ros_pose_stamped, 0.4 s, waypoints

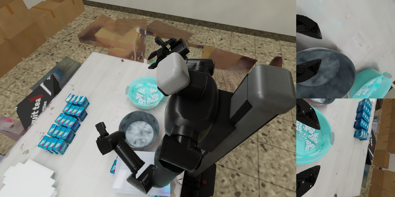R 363 -451 330, 70 26 -67, 34 -94 0, 92. L 394 62 98, 3 -61 -79, -72 -56 40, 55. Camera 51 429 1182, 19 -55 -81, -94 -33 0
right_pose: {position: {x: 0.3631, y: -0.4510, z: 0.3303}, orientation: {x: -0.900, y: -0.156, z: -0.401, w: 0.072}}
right_gripper: {position: 0.0924}
left_pose: {position: {x: 0.3942, y: 0.0616, z: 0.0976}, orientation: {x: 0.872, y: -0.366, z: 0.142, w: 0.291}}
left_gripper: {position: 0.0548}

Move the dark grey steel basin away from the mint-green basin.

right_pose: {position: {x: 0.3630, y: -0.4510, z: 0.3302}, orientation: {x: -0.900, y: -0.156, z: -0.401, w: 0.072}}
left_pose: {position: {x: 0.3947, y: 0.0308, z: 0.0578}, orientation: {x: 0.873, y: -0.365, z: 0.140, w: 0.292}}
left_gripper: {position: 0.0538}
